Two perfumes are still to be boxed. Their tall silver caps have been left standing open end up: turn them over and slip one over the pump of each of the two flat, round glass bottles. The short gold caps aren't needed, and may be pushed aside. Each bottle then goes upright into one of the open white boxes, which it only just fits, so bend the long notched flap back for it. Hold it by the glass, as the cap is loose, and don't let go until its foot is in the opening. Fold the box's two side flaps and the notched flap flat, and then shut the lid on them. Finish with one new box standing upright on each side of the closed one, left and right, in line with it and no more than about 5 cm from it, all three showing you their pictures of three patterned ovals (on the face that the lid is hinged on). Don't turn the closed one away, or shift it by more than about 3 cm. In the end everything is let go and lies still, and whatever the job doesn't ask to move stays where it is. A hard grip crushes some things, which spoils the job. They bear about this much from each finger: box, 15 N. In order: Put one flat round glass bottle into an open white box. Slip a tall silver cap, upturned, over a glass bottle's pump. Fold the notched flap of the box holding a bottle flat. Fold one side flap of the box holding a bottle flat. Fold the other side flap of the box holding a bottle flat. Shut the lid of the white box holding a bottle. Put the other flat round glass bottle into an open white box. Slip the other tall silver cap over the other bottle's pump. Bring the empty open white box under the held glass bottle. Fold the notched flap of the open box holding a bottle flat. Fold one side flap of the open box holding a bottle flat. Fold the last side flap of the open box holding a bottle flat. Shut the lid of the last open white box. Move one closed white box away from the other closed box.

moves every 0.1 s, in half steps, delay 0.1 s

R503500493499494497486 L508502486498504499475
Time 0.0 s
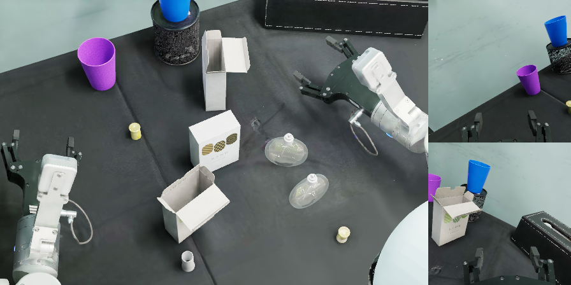C559 R538713421434512574568468566068e633686312 L435710380490509599594535507066e452683237

R504500484495486496486 L513506473497508497475
R512502470490472492491 L524512443492514494484
R519502460488462488500 L535516421489518491500
R528500453489456485500 L542522405487522490500
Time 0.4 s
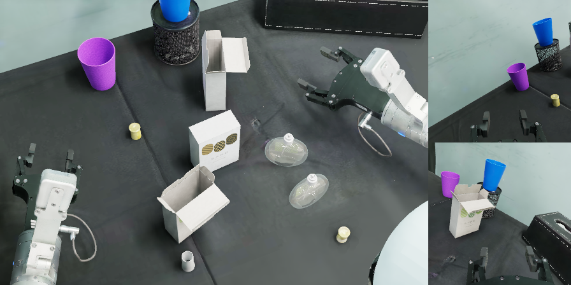C559 R539714415422521559553471580057e637682314 L440712370499514599595530497046e450679230

R526498448487450484500 L547524396487526490500
R527498451485448483500 L546524394484526491500
R528496453487448484500 L546526394484526491500
R527494455487450484500 L549524392484526491500
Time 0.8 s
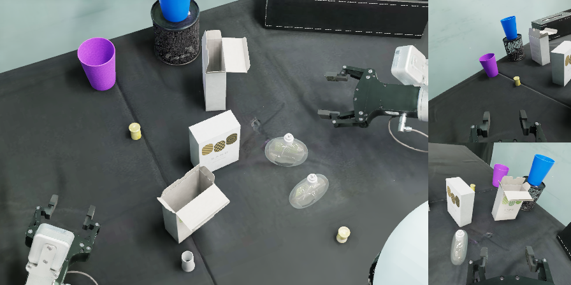C559 R543715401409535522514477596057e643673321 L450716350519523596595521476046e445668215

R525496454487450484500 L547526392484526491500
R524494453486450486500 L549526392485526489500
R521494455486450486500 L546526394485526489500
R515496454486452486500 L547526396485526489500
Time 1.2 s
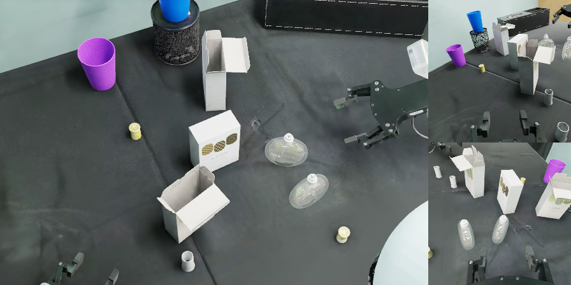C559 R549716389413546481474489596057e639667330 L460720328539529587590510457046e440655207

R509500456488454486500e468420582 L548528401484524491500
R498512462491464490500 L545534428488520493500
R503530467495470487500e467414569 L542538455490516494500
R500532478498482488500e472450542 L530534486495506496500
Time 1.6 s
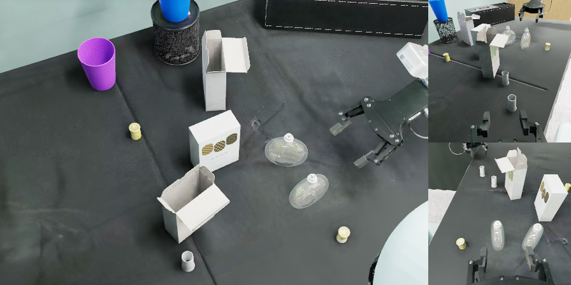C559 R548719378425549455449499586057e633658342 L471727313553534577582501443046e439650205

R493526491501492492500 L517526507
R491510496 L507512509
R496502500 L502504505
hold
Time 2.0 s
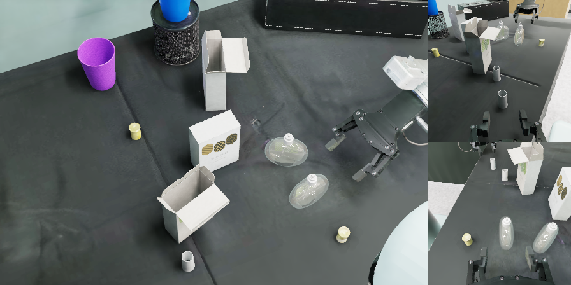C559 R547722377427550454447500585057e630655345 L472730314553534577582500443046e441653205

hold
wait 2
R494504498 L504504506
R488510493500502500500 L508508512
R476518484500502500487 L515514526500502500486
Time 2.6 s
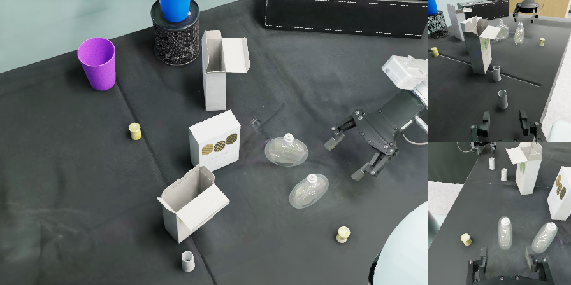C559 R546722378426550455448499585057e630655345 L473731315553534577582500443046e442656206

R468526474498502499487 L522518535500502500486
R463530469498500499492 L524516542501500498491
R461532469e484502507 L526516543
R468526474e486498507 L520510534
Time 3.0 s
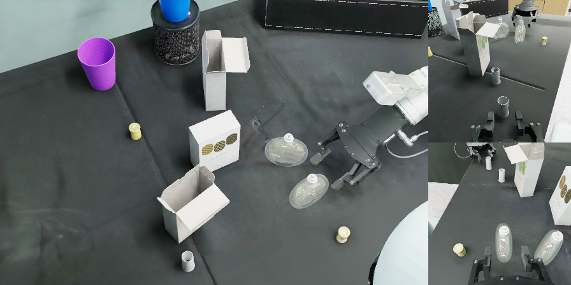C559 R539728373426550456449500586045e628657345 L478735322554535576582500442033e444663209

R473518480 L516506528
R485508489 L508504516
R492504492 L505502509
R500504496500500500460 L499500502502498501467
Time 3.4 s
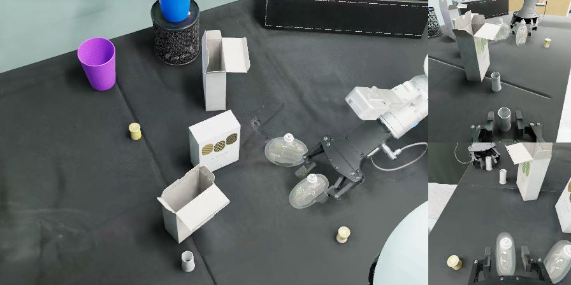C559 R535729371426550455448500586045e626657346 L480736325555534576581500442033e446667211

R500504496500500500460 L499500502500498500467
R502502496500500500469 L500500500500500500480
R502502496498500499473 L499500502500500500484
R501502498498500499473 L499500502500500500484
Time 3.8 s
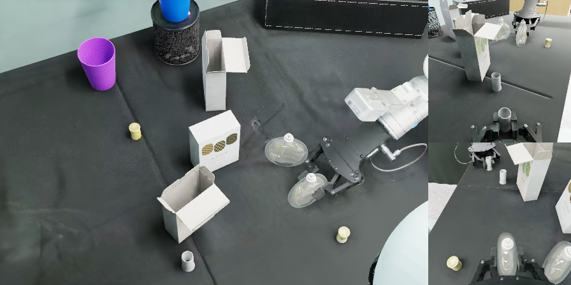C559 R535730371426550455448500585028e626657346 L480736325554534577582500442016e446667211

R501502498500500500473 L500500500500500500484
hold
hold
hold
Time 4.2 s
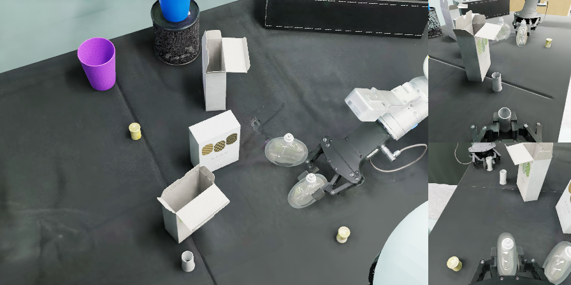C559 R535730370426550455448500586028e627657346 L480736326554534577582500443016e446666211

hold
R502492501 L500482500501500503490
R502484501 L500466500
R499460502 L500434506516508513490
R496438505 L502416510529514525490
R494414508 L504406517544518540490
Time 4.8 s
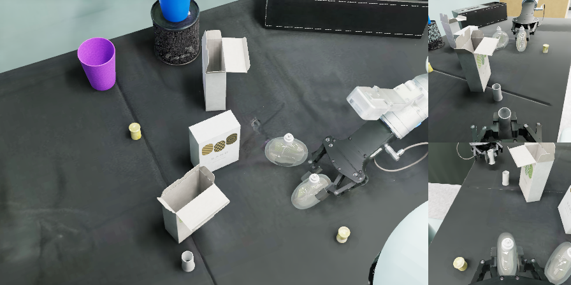C559 R536725369427551455448501585028e630654345 L480725327555531578578514439016e443662210

R495404507 L508408518555524551490
R492398508 L509408519558526552490
R495398507 L508408523561526551490
R490400504503502503490 L506410528562522549490
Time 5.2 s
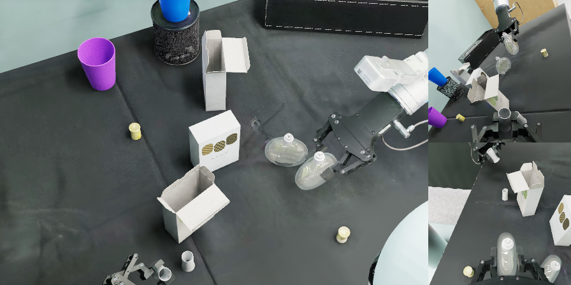C559 R536707370427551455448501585028e635647345 L483707330560520578550566444016e441658209

R486406503503504503490e522456500 L501412533564518550490
R470422499500508504490e514462502 L501412539567512547490
R458438496501512503490 L500414543570508544490
R440460484501516503490 L501414546571508542490
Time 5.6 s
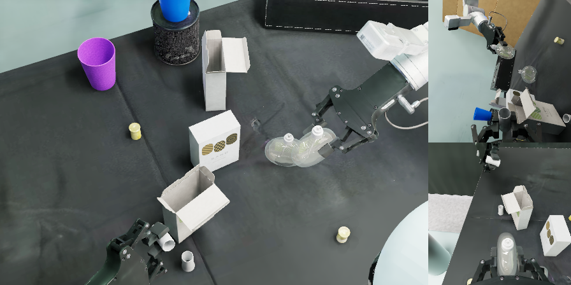C559 R531694369424551460454501589028e639641345 L483690337564506577514597481016e444665212

R424472479503518503490 L497416549572506541490
R416482472501520503490 L495414550574506541490
R413484469501522503490 L495416548573506543490
R414488467499520502490 L499424545573504543490
